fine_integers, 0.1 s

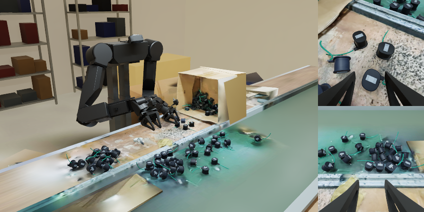R 466 -165 127, 85 0 -53, 0 -100 0, 42. L 331 126 32, 66 40 -63, 52 -85 0, 48. Camera 1408 -997 700, -70 63 -34, 67 74 0
46609,-16543,12677,27457,20,15172,4163,33097,12580,3215,-25475,-7224,-12060,4805

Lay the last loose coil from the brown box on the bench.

46616,-16561,12676,27471,50,15150,4217,32714,12462,4735,-25401,-7258,-12015,4980
